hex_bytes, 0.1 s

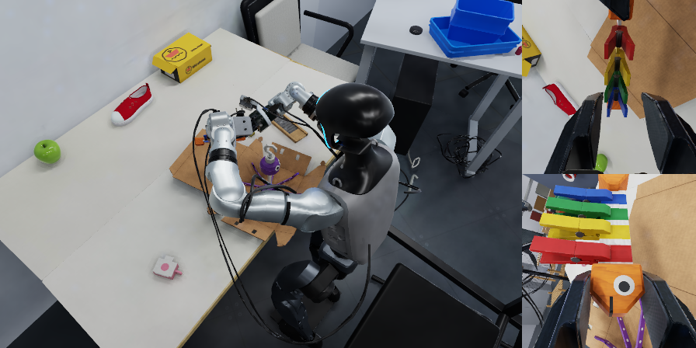R -67 809 731, -79 32 -52, -4 82 57, 34. L -118 746 675, -14 84 53, 17 55 -82, 31. Camera 958, 0 81 59, 100 0 0

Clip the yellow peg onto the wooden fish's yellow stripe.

7ED87A75279680E74BC187E97F47D27E88BA75C987
